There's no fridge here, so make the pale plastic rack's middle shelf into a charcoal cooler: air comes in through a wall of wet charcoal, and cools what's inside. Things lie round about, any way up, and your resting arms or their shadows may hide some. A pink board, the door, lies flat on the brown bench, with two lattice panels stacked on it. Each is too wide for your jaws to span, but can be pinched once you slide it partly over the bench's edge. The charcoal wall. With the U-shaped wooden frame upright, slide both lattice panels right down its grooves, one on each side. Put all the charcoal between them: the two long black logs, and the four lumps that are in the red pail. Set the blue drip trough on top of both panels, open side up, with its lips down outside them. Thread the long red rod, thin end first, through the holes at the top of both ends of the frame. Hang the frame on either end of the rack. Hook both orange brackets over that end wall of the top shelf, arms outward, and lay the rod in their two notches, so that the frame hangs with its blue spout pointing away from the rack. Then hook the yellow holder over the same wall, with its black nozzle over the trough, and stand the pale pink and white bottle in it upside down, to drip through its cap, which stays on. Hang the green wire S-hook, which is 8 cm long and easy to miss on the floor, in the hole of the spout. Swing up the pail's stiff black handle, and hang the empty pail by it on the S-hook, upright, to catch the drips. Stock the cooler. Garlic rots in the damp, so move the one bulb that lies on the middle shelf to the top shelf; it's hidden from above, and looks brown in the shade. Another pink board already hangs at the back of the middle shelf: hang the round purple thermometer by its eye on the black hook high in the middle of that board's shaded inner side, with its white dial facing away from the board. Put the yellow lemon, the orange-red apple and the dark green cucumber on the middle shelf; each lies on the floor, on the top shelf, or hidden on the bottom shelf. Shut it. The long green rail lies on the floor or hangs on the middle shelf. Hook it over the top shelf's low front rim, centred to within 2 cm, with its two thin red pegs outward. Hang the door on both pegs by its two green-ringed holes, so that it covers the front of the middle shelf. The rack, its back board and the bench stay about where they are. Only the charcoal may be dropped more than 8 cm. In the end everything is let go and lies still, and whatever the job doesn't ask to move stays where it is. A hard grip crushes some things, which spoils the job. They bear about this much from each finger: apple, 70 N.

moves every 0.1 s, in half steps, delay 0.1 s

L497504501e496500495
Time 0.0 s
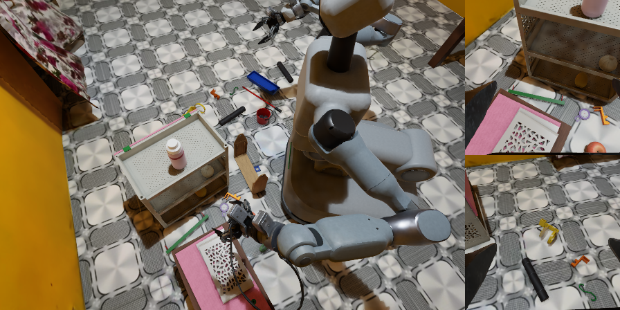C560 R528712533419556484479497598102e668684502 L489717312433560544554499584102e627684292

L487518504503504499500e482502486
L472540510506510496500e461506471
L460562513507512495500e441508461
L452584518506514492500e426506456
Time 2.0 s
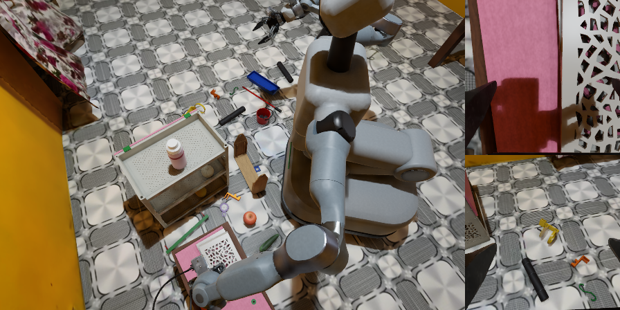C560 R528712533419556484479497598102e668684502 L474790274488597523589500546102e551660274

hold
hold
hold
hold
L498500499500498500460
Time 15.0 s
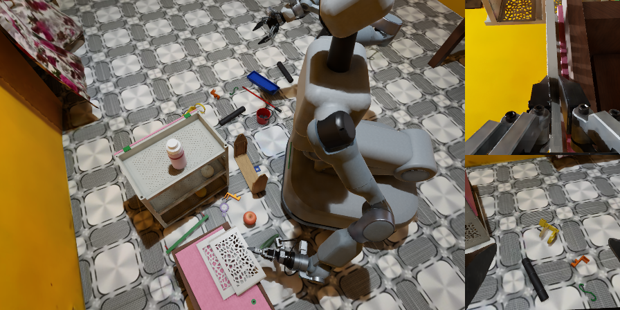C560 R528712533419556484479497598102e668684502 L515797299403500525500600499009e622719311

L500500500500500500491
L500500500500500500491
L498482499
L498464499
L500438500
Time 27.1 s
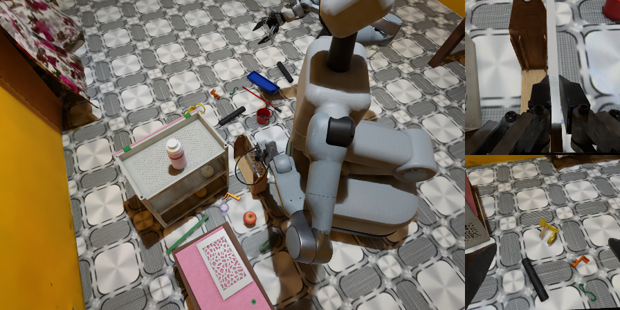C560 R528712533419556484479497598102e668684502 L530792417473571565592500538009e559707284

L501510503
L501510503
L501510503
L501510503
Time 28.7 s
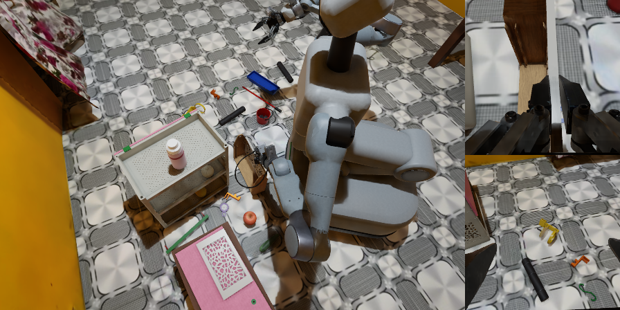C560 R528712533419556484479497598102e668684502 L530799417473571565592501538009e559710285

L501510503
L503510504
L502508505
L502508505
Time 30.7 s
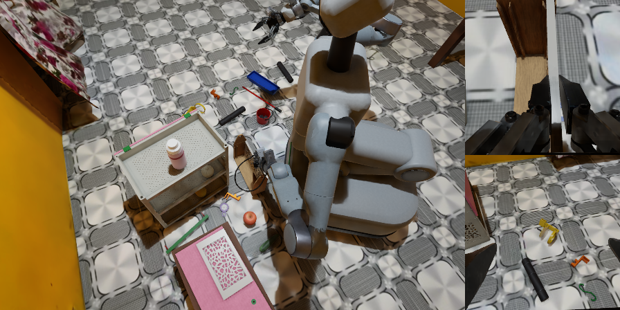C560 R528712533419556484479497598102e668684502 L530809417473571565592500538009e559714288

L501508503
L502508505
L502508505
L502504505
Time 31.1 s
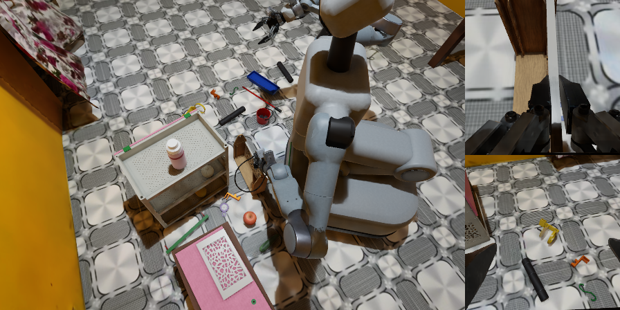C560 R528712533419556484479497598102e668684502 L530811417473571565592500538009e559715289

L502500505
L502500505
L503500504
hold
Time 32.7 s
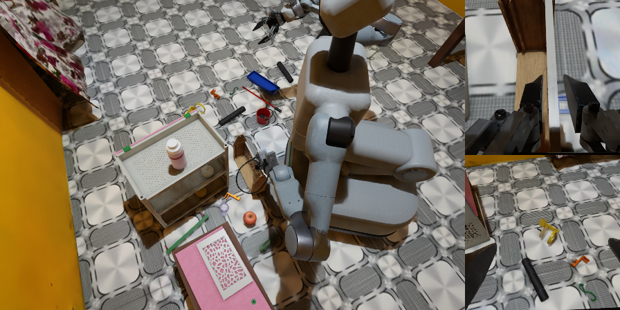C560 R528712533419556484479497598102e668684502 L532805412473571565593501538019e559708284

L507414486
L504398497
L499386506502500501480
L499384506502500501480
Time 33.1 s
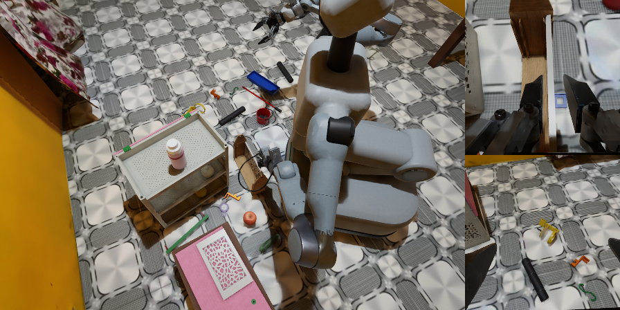C560 R528712533419556484479497598102e668684502 L534787410473571565592501538012e558697279

L498428508504502502488
L498470508
hold
L496498498
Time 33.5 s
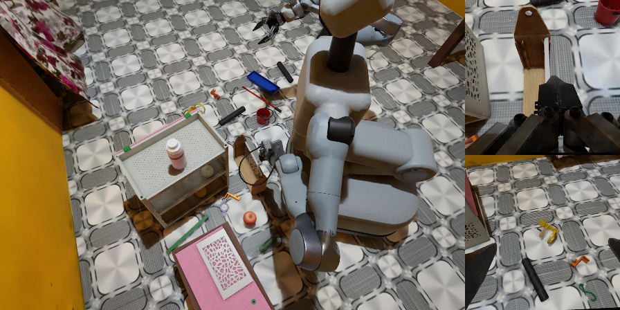C560 R528712533419556484479497598102e668684502 L534778410473570566593501537000e557691277

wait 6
L481512484496500500500e495490497
L429540432487500504500e485458490
L351562357475496514500e478414482
L276550284465490520500e486378479
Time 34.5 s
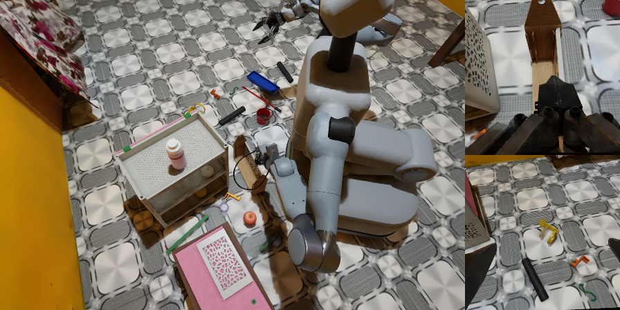C560 R528712533419556484479497598102e668684502 L521784398471574561593506537000e556683275

L343520350477492515500e495422488
L316476328479486519500e509414491
L278424270478480520500e527386491
L318436311480482521500e525418495
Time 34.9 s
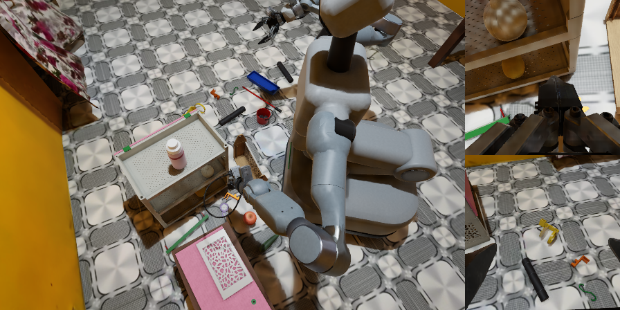C560 R528712533419556484479497598102e668684502 L481780357457579544587523543000e556664273

L355406340487484520500e531434500
L371382335491482518500e541430503
L375384340489482521500e538440504
L451450437497492510500e515480501
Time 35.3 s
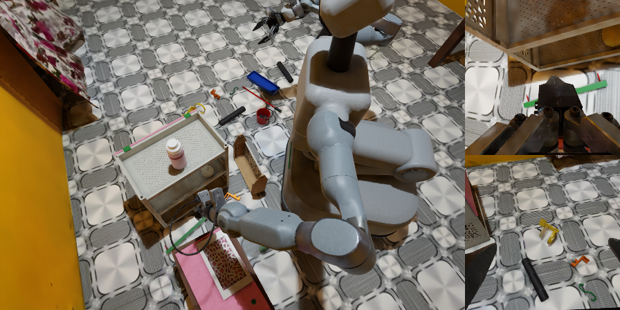C560 R528712533419556484479497598102e668684502 L455759327443575533578538549000e563649272

L491492487
hold
L502504501
L501504498
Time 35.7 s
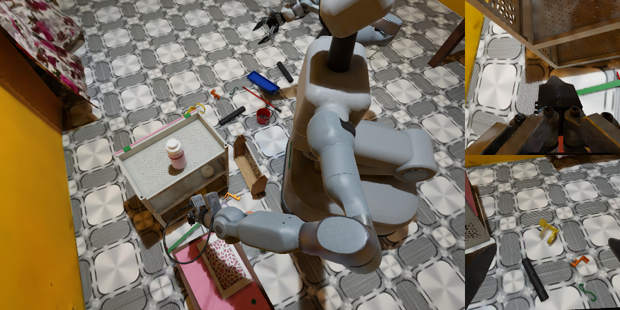C560 R528712533419556484479497598102e668684502 L454758325442575532577539550000e563648273

L501504498
L501504498
L503504499
L503504499
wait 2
L504520479497500496500e496504500
L513564426491496487500e487510500
L533614357482492473500e475518501
L556640306477490466500e470522501
L573634290475488465500e473526500
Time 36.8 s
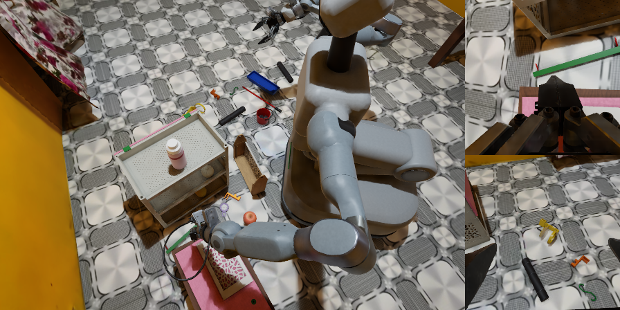C560 R528712533419556484479497598102e668684502 L461777303454586523582531549000e561650273

L581610310476490468500e479524501
L558566373485494481500e488516501
L525526443493496492500e496508500
L508508484
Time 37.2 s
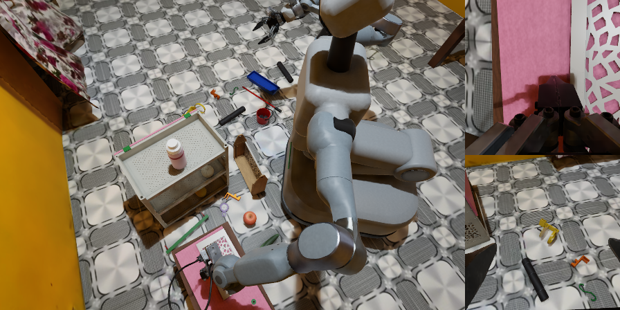C560 R528712533419556484479497598102e668684502 L472792276467594511583523550000e558653273

hold
hold
hold
L500512500
L500524500
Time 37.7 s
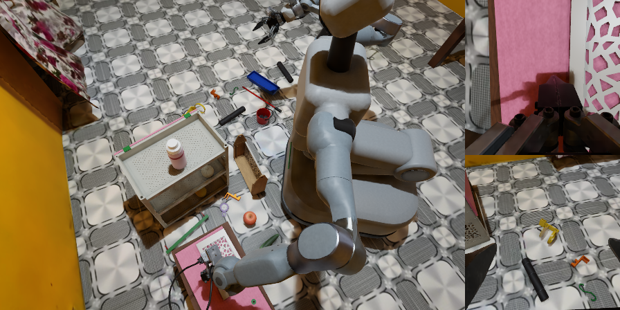C560 R528712533419556484479497598102e668684502 L473794276467594511583523550000e557655273

L502526501
L501524498
L501526498
L501526498
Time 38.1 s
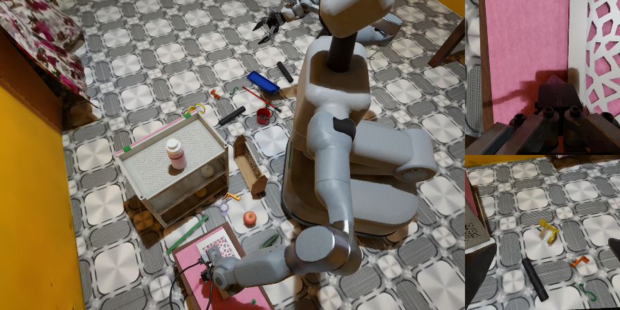C560 R528712533419556484479497598102e668684502 L472798276467594511583523550000e557658272

L502522496
L502512496
L504506497
L513502502
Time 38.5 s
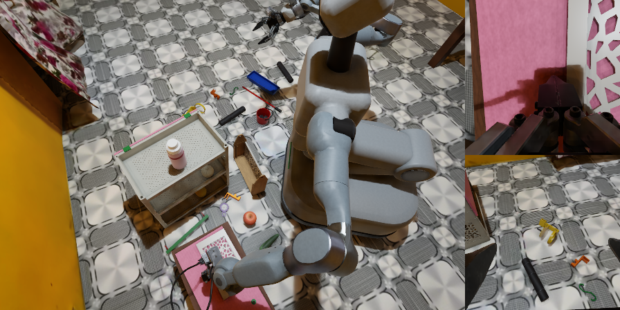C560 R528712533419556484479497598102e668684502 L472801276467594511583523550000e556661272

L524502510
L522502509
L523502512
L527502514
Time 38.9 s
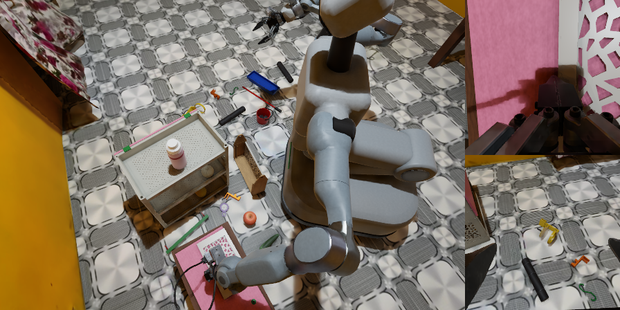C560 R528712533419556484479497598102e668684502 L475801278467594511583524550000e556659272

L523502512
L525502513
L527500514
L523502512
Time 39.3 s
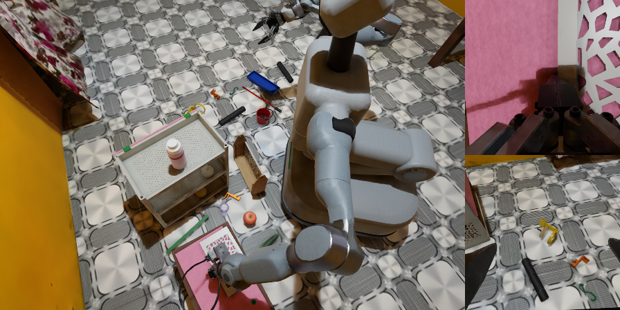C560 R528712533419556484479497598102e668684502 L480801280467594510583524550000e557656273

L525502513
L526500511
L524502510
L523504512
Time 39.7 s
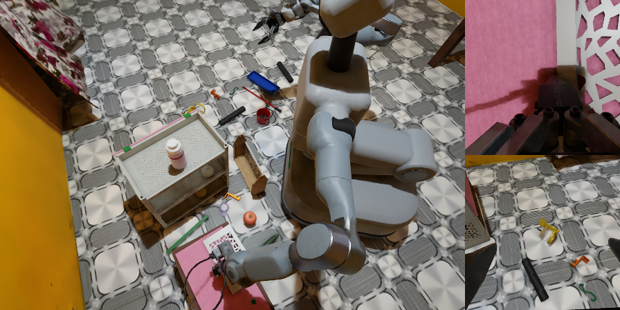C560 R528712533419556484479497598102e668684502 L483801282467594511583524550000e557653273

L523502512
L525502513
L516500508
L509500505
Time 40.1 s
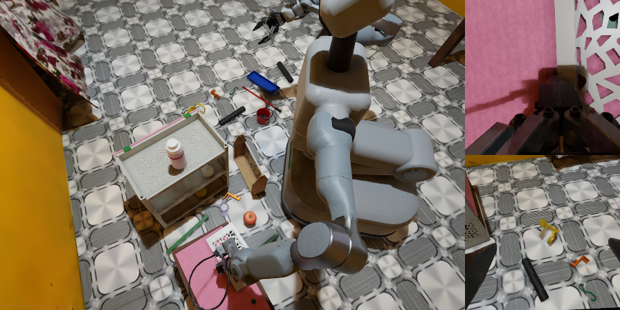C560 R528712533419556484479497598102e668684502 L486801284467594511583523550000e557651273

L503484499
L501470498
L497458496
L495452502
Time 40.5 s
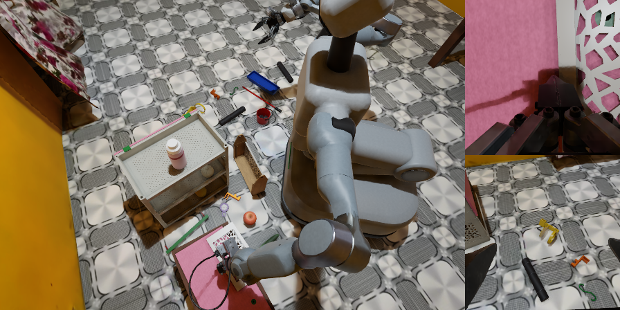C560 R528712533419556484479497598102e668684502 L487796283468594511583523550000e557648274

L494468504
L495488504
L500498504
L498498504
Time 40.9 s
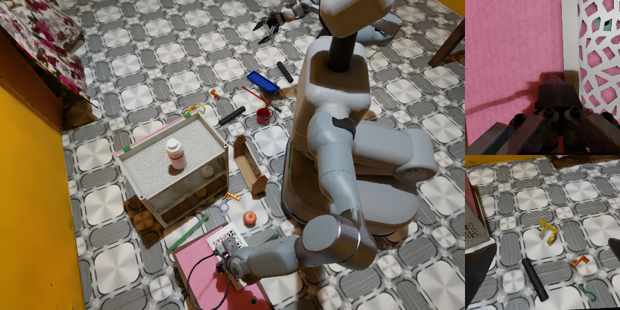C560 R528712533419556484479497598102e668684502 L486792283467594511583523550000e558644274

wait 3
L498500499e500500500
L495500493496504503500e500500500
L491502482492508507500e497500501
L489504474488512510500e496502500
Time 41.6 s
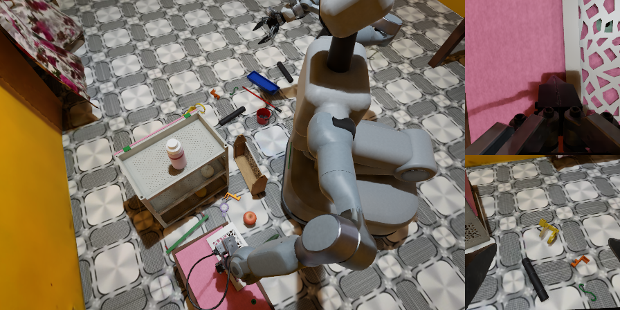C560 R528712533419556484479497598102e668684502 L485792282465593510584527547000e558644274

L487506469486516511500e496502500
L482504469484520514500e493504501
L481502472483524516500e493504501
L479500476482526518500e493506501
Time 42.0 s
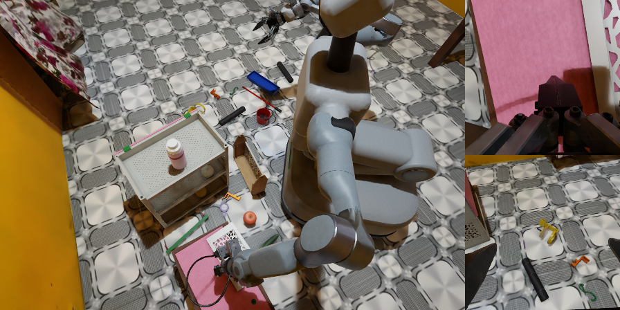C560 R528712533419556484479497598102e668684502 L481792276457590505587540530000e557645274

L478498482481530520500e491506500
L481498493484534519500e490506502
L486498506486538520500e490508502
L491496518490542520500e491508500
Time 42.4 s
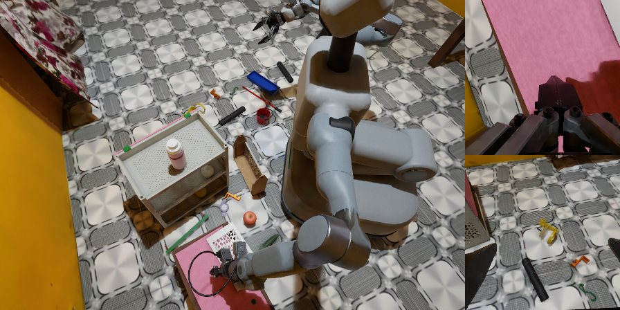C560 R528712533419556484479497598102e668684502 L475790275444583507583556501000e555646274

L502498532494544517500e491508500
L511498539495544518500e491508500
L526498554501546516500e491510500
L544500563503548511500e491510500
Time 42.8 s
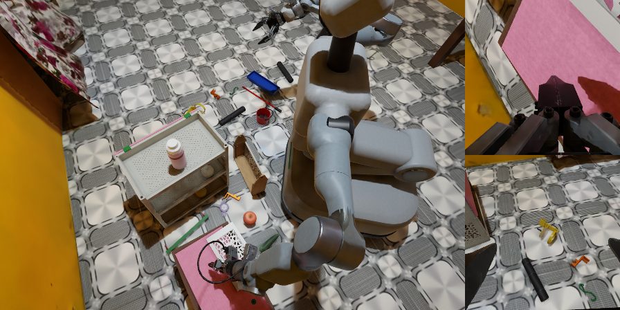C560 R528712533419556484479497598102e668684502 L476789286439575526569567473000e553647275

L558500568507548508500e491508500
L571500572512546506500e491510500
L588500570515546501500e491512500
L601496565517544497500e493510501
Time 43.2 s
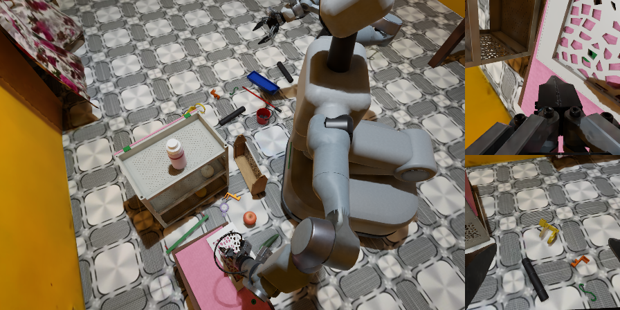C560 R528712533419556484479497598102e668684502 L491788303450568553553573456000e552649275

L609492560519540494500e494508499
L619490554521538490500e496510500
L620484546522536489500e496510500
L620480534521532486500e496508500
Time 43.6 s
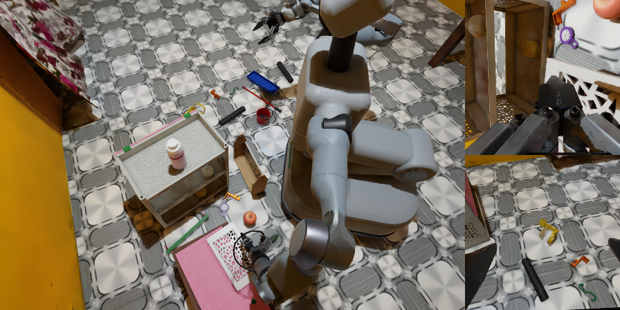C560 R528712533419556484479497598102e668684502 L515784316473560575543578454000e550651275

L616476528520528483500e496508500
L609474520518526482500e497508501
L601474513518522482500e498508499
L588474507515518483500e498508499
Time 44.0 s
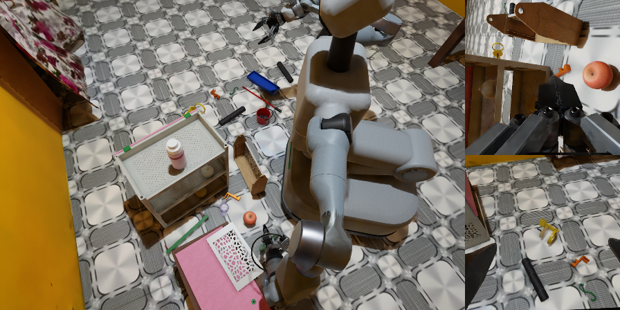C560 R528712533419556484479497598102e668684502 L538778321496550587543579457000e550652275

L580474502513516484500e498506499
L564476499510512485500e498504499
L553482498508510488500e498504499
L539488498506506492500e500504500
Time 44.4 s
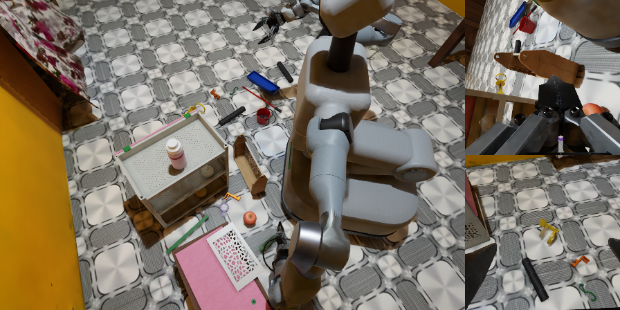C560 R528712533419556484479497598102e668684502 L552773322510542590547578459000e549653275

L521494497503502495500e500502500
L509498496e500500500
L506500496
L504500497
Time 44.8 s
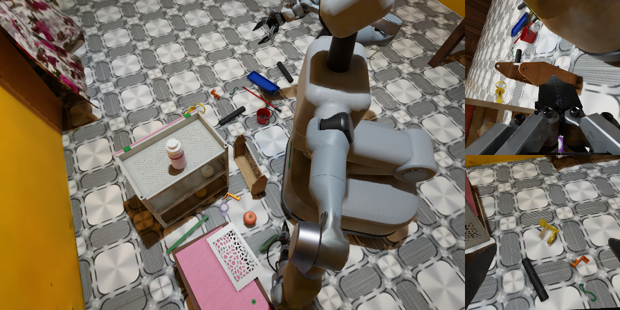C560 R528712533419556484479497598102e668684502 L554772322511540591548578459000e550654274

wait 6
L495504504502500501500e504508497
L478518520507494508500e515528492
L452534541515482519500e533558488
L433544556520472526500e552584486
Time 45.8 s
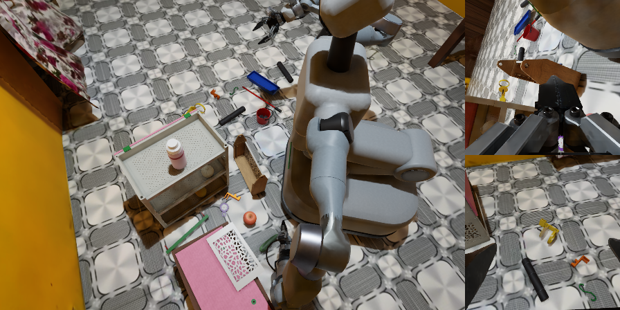C560 R528712533419556484479497598102e668684502 L550775326504536593546582466000e554661273

L415550557521464533500e568600490
L403550549519454537500e587612497
L400546525519442537500e607616510
L405542497515436537500e620618525
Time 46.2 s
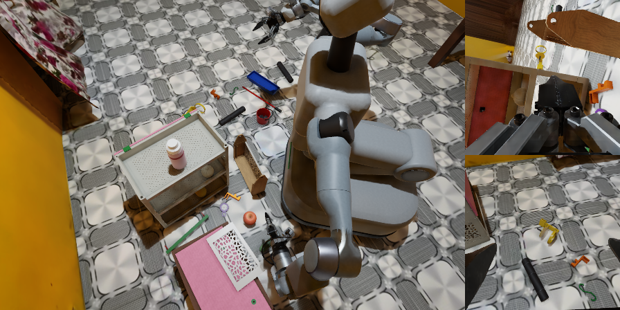C560 R528712533419556484479497598102e668684502 L530785336466518592529595492000e571681274

L416540462507428535500e628608540
L439538426502424530500e630594553
L474538401497424523500e628582565
L505540386494426517500e620564573
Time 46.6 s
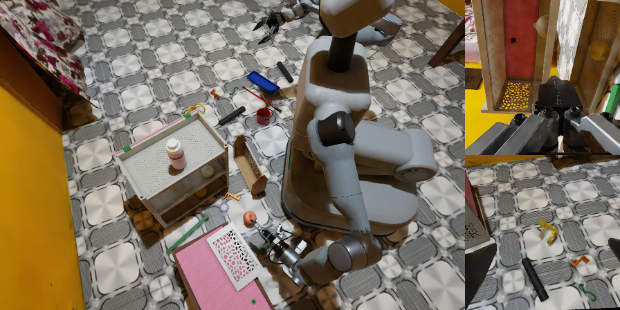C560 R528712533419556484479497598102e668684502 L518792324422502562507600505000e595701283

L531536381490432511500e607548572
L546532393490442506500e588532565
L548522415490456502500e564520551
L535514448493474501500e538508531
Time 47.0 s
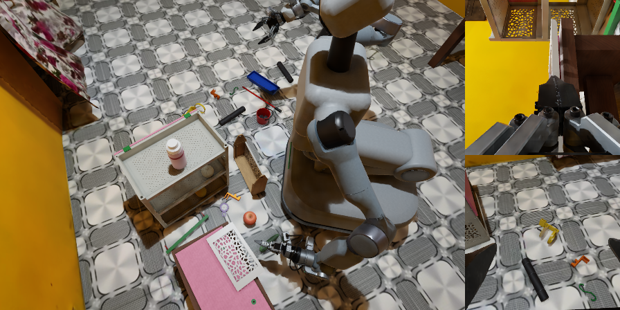C560 R528712533419556484479497598102e668684502 L525799304403500525500600501000e612710295

L516504477497490501500e516502513
L503500490
L498498495
hold
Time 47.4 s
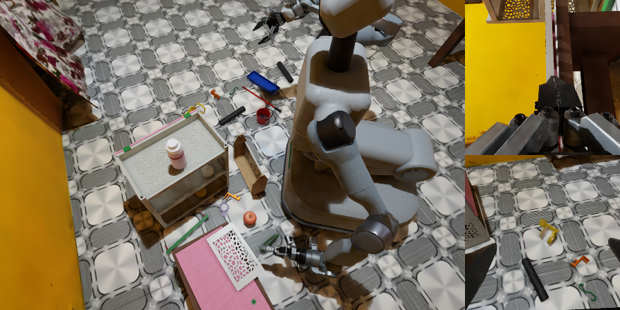C560 R528712533419556484479497598102e668684502 L528799301402500521500600500000e616711298

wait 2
L487500503500498500525
L477500506500498500525
L470496507500500500520
L468496506500500500506
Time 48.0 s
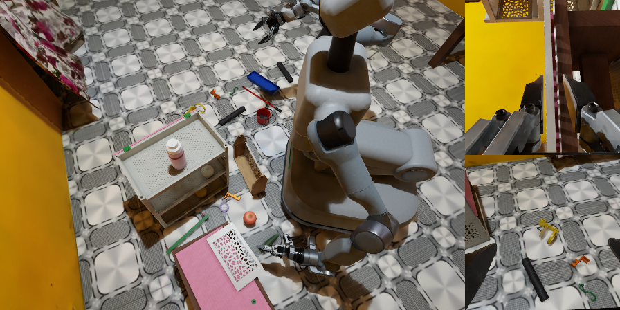C560 R528712533419556484479497598102e668684502 L524800302402501521501600500023e616711298

L476494503e512506513
L477496506e513510518
L475496501
L471496503
